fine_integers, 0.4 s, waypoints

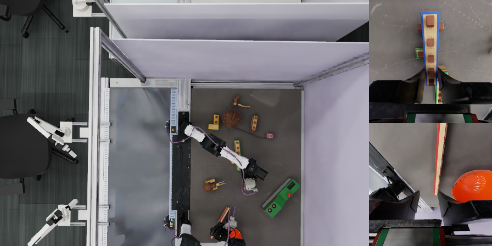R 209 -329 86, -18 26 -95, 83 -48 -29, 52. L 396 25 57, 3 -49 -87, -99 -10 2, 31. Camera 56 289 2009, -3 2 -100, 100 1 -3
20905,-32947,8594,-24579,-13829,383,5210,39603,2545,5718,20422,-18285,5112,3099

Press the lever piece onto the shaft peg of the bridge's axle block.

20124,-31626,8477,-21921,-13261,-4185,5225,39415,2658,5626,20554,-18173,4961,0
